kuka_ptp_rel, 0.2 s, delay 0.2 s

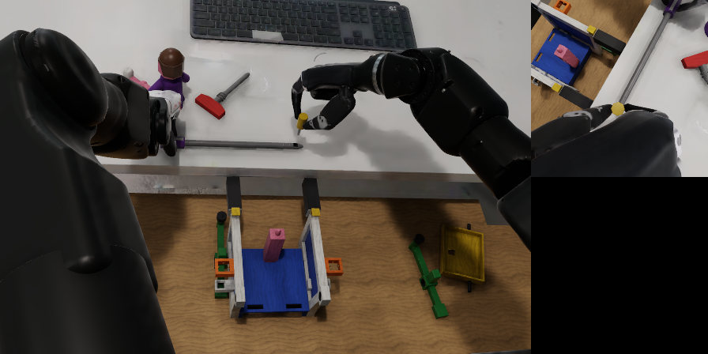R joints -69 -8 35 62 -29 -4 37, 574 35 64, -25 39 -89, 84 54 0, 12, tips -22 95 165, -22 132 173, -27 102 120, -46 104 116, -64 103 111. L joints -86 30 -134 26 -61 14 23, 560 221 11, 2 -24 -97, 100 9 0, 16, tips -5 94 163, -4 134 173, 7 99 121, 26 105 118, 44 109 116. Camera 8 192 713, 57 -13 -81, -2 -99 14

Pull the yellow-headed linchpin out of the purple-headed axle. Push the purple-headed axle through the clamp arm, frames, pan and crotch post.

R: PTP_REL {A1 2.50, A2 -2.51, A3 2.47, A4 -9.91, A5 -3.43, A6 1.76, A7 0.00}
R: GRIP(0.0)
L: GRIP(0.0)
